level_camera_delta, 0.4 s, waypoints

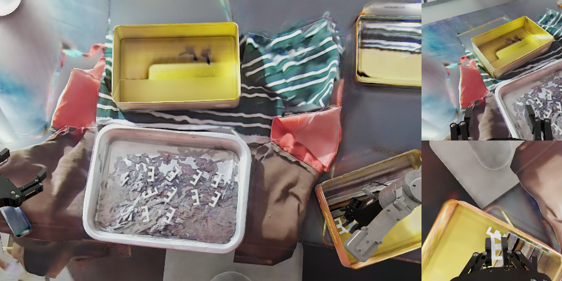R 302 923 9, -28 91 -31, -74 0 67, 13. L -328 724 105, 39 56 73, 89 -1 -46, 71. Camera 1000, 0 98 21, 100 0 0

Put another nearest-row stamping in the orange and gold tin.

R517527499500501500499
